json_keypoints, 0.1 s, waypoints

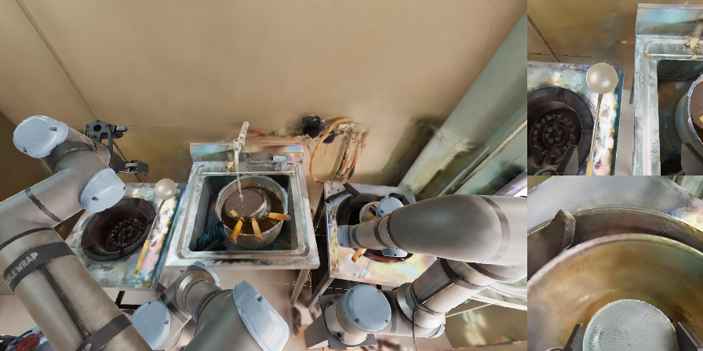R 358 -588 37, 29 -41 -87, -82 -57 0, 80. L 376 375 428, 48 2 -88, 1 -100 -2, 88. Camera -112 -6 951, 65 -4 -76, -7 -100 -1
{"right": {"points": [323.4, -538.2, 140.7, 398.9, -558.7, 36.9, 316.8, -616.3, 36.9]}, "left": {"points": [319.0, 372.2, 533.0, 376.5, 321.4, 426.2, 375.7, 428.9, 428.8]}}

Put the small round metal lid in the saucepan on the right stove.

{"right": {"points": [321.0, -539.4, 120.0, 380.2, -571.0, 16.0, 330.5, -605.6, 15.9]}}
